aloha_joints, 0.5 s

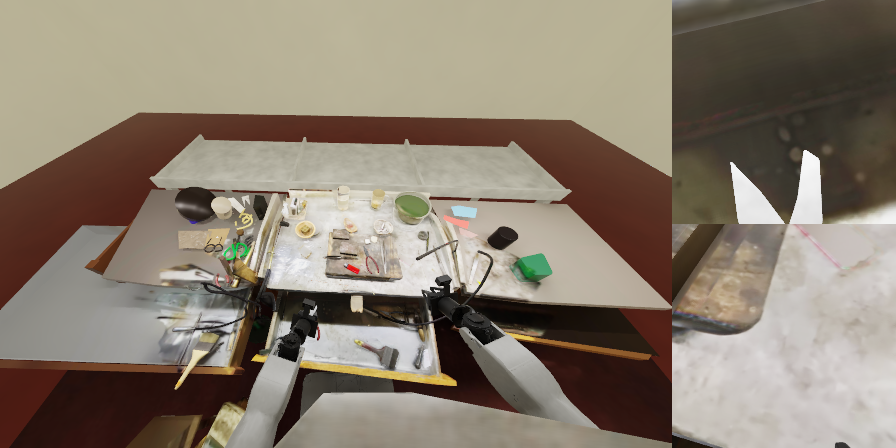R joints 30 -37 5 115 -32 -28 -5, 421 -295 382, 74 18 -64, 24 -97 0, 34. L joints -29 14 -11 -102 4 27 3, 373 167 252, 67 -20 -72, -30 -95 -1, 32. Torso joints -170. Base. Camera 160 60 1114, 63 0 -77, 0 -100 0
[-0.505, 0.240, -0.190, -1.783, 0.063, 0.466, 0.059, 0.35, 0.528, -0.642, 0.084, 1.999, -0.561, -0.483, -0.089, 0.38, -0.170, 0.000, 0.000, 0.000]

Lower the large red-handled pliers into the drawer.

[-0.448, 0.230, -0.234, -1.608, 0.041, 0.345, 0.072, 0.00, 0.528, -0.642, 0.084, 1.999, -0.561, -0.483, -0.089, 0.39, -0.170, 0.000, 0.000, 0.000]
